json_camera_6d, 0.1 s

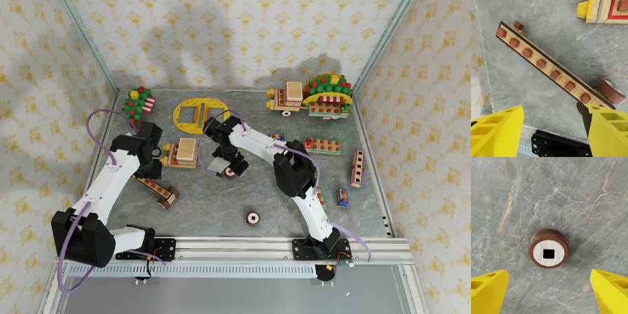R -20 35 1004, 0 50 86, -76 -56 33, 78. L -312 56 886, -28 31 91, 96 7 27, 56. Camera 954, 1 -49 -87
{"right": {"position": [-0.020, 0.035, 1.004], "rotation": [-0.654, 0.655, -0.377, -0.756, -0.564, 0.332], "gripper": 0.078}, "left": {"position": [-0.312, 0.056, 0.886], "rotation": [-0.019, -0.947, 0.322, 0.959, 0.074, 0.275], "gripper": 0.056}}

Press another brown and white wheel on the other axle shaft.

{"right": {"position": [-0.019, 0.034, 1.002], "rotation": [-0.653, 0.655, -0.380, -0.758, -0.563, 0.329], "gripper": 0.078}, "left": {"position": [-0.325, 0.053, 0.897], "rotation": [-0.276, -0.947, 0.166, 0.901, -0.194, 0.389], "gripper": 0.057}}
